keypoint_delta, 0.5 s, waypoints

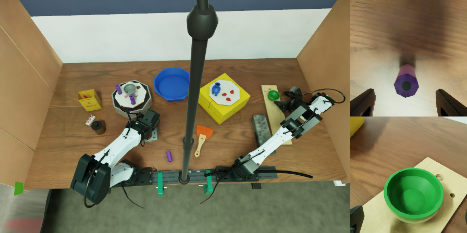R 595 937 617, -61 43 67, 74 1 67, 91. L -141 915 383, -5 94 33, 99 0 13, 57. Camera 992, 0 88 47, 100 0 0

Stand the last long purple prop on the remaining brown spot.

R500500500497500497503500503 L497529510497500500506500502
